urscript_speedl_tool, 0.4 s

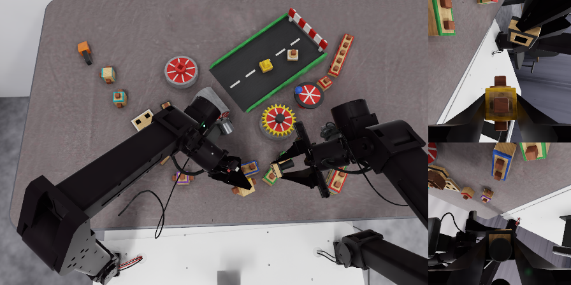R 144 601 126, -80 59 -12, 39 35 -85, 31. L 65 615 92, 75 43 -51, 33 -90 -27, 31. Camera 765, 0 95 30, 100 0 0

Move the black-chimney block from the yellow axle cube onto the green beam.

speedl(in_tool([0.090, 0.004, -0.076, 0.09, 0.67, -0.83]), a=5) # right
rq_move(255) # right
speedl(in_tool([0.031, -0.094, -0.018, 1.02, 0.25, -0.26]), a=5) # left
rq_move(255) # left
